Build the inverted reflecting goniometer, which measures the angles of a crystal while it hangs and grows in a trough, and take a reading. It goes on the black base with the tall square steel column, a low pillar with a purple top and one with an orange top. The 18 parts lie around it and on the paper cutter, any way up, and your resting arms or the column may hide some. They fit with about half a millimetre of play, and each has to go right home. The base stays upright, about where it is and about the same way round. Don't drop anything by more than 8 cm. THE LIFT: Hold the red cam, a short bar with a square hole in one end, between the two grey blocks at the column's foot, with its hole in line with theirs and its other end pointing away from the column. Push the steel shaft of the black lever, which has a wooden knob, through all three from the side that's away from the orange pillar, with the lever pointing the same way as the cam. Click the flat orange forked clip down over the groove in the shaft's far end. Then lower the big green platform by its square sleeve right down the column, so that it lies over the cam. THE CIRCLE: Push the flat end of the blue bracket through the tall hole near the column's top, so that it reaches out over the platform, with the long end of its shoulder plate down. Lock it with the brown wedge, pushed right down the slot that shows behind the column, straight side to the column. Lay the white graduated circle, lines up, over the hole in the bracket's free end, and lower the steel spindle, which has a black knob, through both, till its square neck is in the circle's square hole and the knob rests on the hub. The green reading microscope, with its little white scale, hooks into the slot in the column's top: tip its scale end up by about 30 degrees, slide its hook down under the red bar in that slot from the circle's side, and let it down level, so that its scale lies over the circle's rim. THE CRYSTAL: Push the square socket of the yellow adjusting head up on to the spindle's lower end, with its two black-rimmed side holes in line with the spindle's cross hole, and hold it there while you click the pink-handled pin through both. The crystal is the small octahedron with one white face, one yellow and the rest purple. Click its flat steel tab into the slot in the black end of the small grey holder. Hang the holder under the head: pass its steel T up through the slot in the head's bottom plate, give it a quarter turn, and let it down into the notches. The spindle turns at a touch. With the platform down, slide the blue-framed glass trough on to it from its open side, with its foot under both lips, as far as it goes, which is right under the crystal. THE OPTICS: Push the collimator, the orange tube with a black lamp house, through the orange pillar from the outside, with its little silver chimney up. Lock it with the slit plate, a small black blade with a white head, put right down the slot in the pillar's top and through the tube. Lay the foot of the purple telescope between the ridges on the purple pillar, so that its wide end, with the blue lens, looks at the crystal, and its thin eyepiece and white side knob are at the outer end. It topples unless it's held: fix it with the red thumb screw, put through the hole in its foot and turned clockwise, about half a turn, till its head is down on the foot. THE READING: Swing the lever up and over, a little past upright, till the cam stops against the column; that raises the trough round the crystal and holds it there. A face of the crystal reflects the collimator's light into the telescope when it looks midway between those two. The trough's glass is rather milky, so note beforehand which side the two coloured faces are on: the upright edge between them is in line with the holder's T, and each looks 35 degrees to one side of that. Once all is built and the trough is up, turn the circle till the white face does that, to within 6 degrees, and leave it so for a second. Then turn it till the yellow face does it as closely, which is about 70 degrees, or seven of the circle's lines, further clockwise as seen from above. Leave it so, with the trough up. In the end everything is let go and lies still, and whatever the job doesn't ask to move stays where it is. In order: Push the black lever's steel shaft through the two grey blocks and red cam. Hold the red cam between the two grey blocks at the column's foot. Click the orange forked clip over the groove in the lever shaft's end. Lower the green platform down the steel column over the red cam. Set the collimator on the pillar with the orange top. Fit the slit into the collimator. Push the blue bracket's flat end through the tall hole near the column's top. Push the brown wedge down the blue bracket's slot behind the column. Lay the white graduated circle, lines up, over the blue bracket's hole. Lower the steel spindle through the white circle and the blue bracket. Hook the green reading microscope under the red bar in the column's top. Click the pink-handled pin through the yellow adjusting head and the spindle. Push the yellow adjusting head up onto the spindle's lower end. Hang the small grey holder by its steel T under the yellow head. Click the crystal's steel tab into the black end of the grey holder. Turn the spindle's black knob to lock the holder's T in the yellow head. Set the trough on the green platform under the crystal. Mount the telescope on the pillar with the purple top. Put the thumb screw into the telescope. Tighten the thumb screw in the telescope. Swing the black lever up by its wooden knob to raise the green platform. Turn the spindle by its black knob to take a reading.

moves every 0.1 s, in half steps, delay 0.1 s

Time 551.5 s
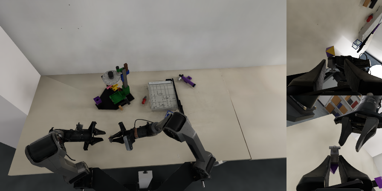C559 R459742325405529490473436572015 L449734328577559524537429560035

L468498579548510522500
L470500580548510522500
L470500580547510524500
L467500581545510525500
L467500581545508525500
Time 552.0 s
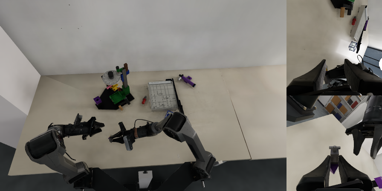C559 R459742325405529490473436572015 L447731340575557533548418531035

L468500579544508527500
R491496530496512500490 L469498575543506526500
R484494561491522499490 L468498572538506526500
R482494568489526498490 L472500562531502521500
R480496584487532499490 L473500561530502523500
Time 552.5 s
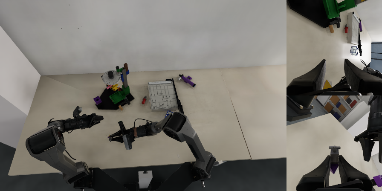C559 R458741329404528494477437574015 L444730350572555542559419504035

R482500595484538500490 L472500562532502524500
R487504583484532500490 L473500556529502522500
R490506585481534500490 L471498560530502523500
R492506591478536501490 L470498564532502524500
R494506576481530500490 L473500556527500521500
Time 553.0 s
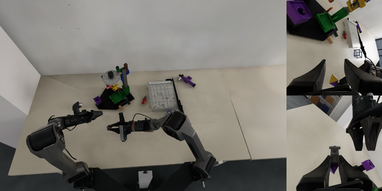C559 R455739343404527512494444583015 L442728358570553549566427485035

R497504582480532502490 L474498559529500525500
R497504590477536503490 L473496563533502527500
R498506573482530503490 L474498554526500523500
R502504578479532504490 L472496558528500524500
R504504586476536504490 L472494562530500528500
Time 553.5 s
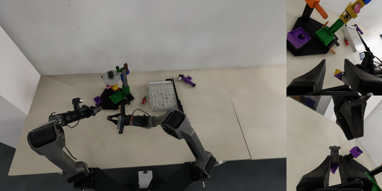C559 R455738357407527527512453587015 L441726366567550555572438468035

R503506568481528505490 L473498552525500524500
R507504572478530505490 L477502538514496516500
R508504580476532509490 L480506525505494510500
R510502591470538510490 L482508522502492508500
R515500595468540514490 L480508521502492508500
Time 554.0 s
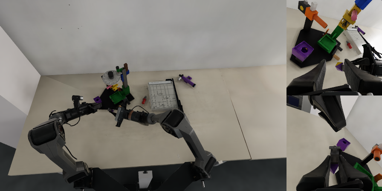C559 R455737369412526540530464589015 L440725370565549558575447460035

R517500592467540515490 L480508521502492508500
R519502589467538515490 L481508519500492507500
R515506560477526512490 L481508519500492507500
R514506553478524510490 L481508519500492507500
R514506551479524511490 L481508519500492507500
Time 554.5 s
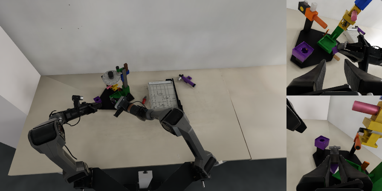C559 R458736383421527555552483584015 L440725370565548558575447460035

R513506552478524513490 L481508519500492507500
R510506548482520510490 L481508519500492507500
R509510543486514508490 L485506517500494507500
R506510536490510505490 L491504511
R505510531492510505490 L495502504
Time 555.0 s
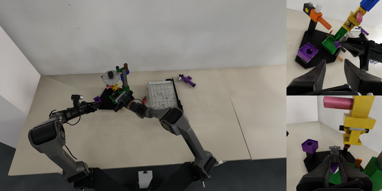C559 R459736391426527561562495578015 L438726372562551560578450463035

R504510528492508505490
R502510527492508505490
R504510528492508505490
R504508524493508503490
R503508518495506501490
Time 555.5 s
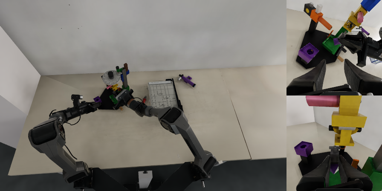C559 R460736395427526563565498576015 L438726372562551560578450463035

R503508514495506501490
R503508511
R504508509
R502508508
R502508508
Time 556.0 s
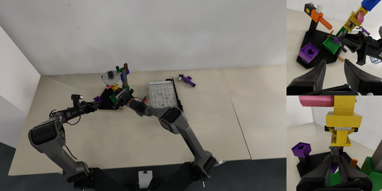C559 R460736395428527564566499575015 L437726372561551560578450463035

R500508507
R500508507
R500508507
R500508507
R500508507
R501506505
R501504505
hold
